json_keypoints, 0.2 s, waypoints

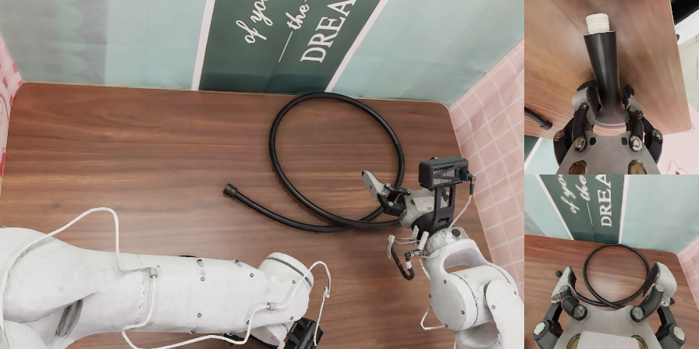R 457 -245 215, 96 14 -25, 15 -99 1, 120. L 243 11 16, -1 0 -100, -79 62 1, 40. Camera 159 192 871, 38 -27 -89, -11 -96 25
{"right": {"points": [341.9, -262.8, 244.4, 446.2, -176.2, 213.7, 467.6, -314.7, 215.8]}, "left": {"points": [244.4, 11.6, 135.6, 219.0, 29.6, 15.9, 266.3, -7.4, 15.4]}}

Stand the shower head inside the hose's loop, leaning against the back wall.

{"right": {"points": [298.6, -271.1, 230.4, 410.5, -213.5, 206.8, 422.5, -301.3, 219.0]}, "left": {"points": [245.1, 8.1, 165.6, 235.4, 13.9, 45.7, 251.3, 1.8, 45.5]}}
